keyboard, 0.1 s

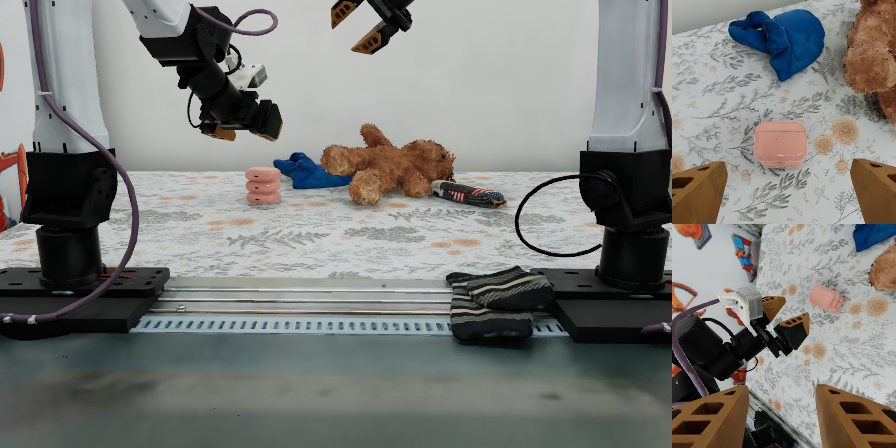R 18 -34 968, -71 60 36, 67 73 11, 39. L -150 131 1046, 33 64 69, 91 -3 -40, 75. Camera 263, 0 27 96, 100 0 0

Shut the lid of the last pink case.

-
